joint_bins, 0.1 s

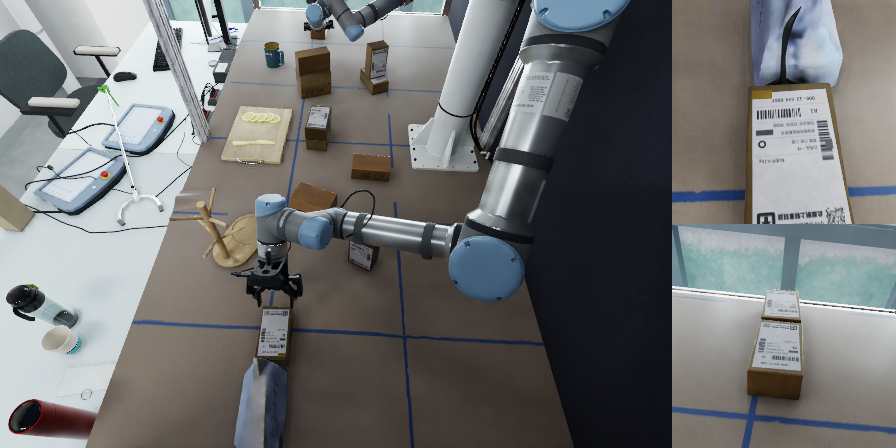R joints 53 -74 94 -118 83 122, 540 -685 139, -2 -81 -58, -100 -4 9, 88. L joints -65 -102 -81 -96 -105 -117, 576 757 79, 0 48 -88, 100 -1 0, 87. Camera 408 1111 1003, 1 -57 -82, -100 -3 1

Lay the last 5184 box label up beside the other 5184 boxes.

126 130 141 114 132 126 255 128 128 128 128 128 128 255
